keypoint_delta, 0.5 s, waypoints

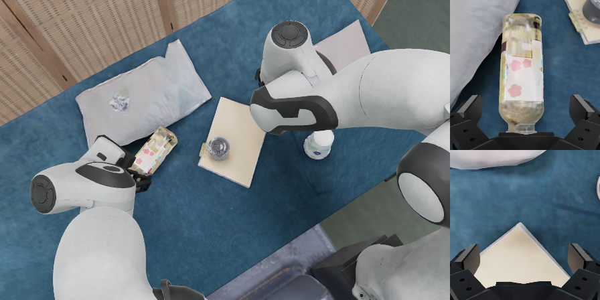R 122 1031 445, 1 100 -1, 52 -1 -85, 85. L -229 1025 276, 29 87 39, 81 -1 -58, 85. Camera 1124, 0 95 30, 100 0 0

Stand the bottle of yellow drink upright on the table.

R500502501502499502499500501 L496504503501499504501497504
